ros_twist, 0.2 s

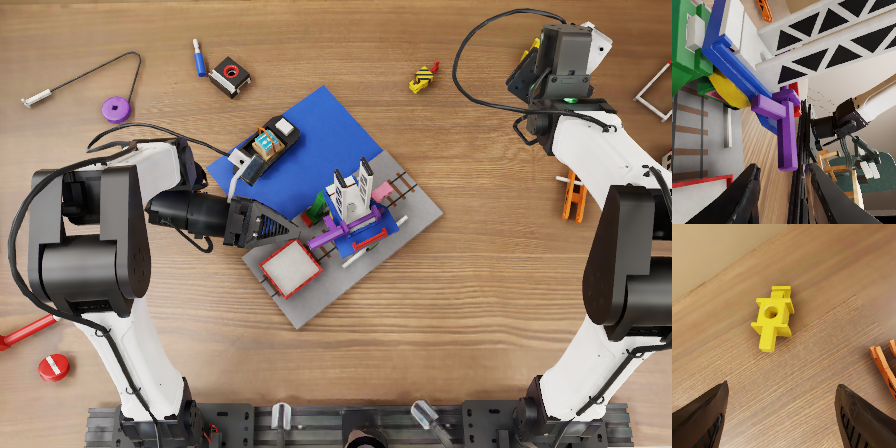R 520 -308 115, 68 -29 -68, -54 -82 -20, 61. L 273 95 112, -13 -97 -21, -39 -14 91, 23. Camera 29 21 890, 31 1 -95, -1 -100 -1

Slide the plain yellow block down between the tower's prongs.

right_twist: {linear: {x: 0.066, y: 0.013, z: -0.080}, angular: {x: -0.17, y: 0.20, z: -0.18}}
right_gripper: {position: 0.050}
left_twist: {linear: {x: 0.000, y: 0.000, z: 0.000}, angular: {x: 0.00, y: 0.00, z: 0.00}}
left_gripper: {position: 0.023}
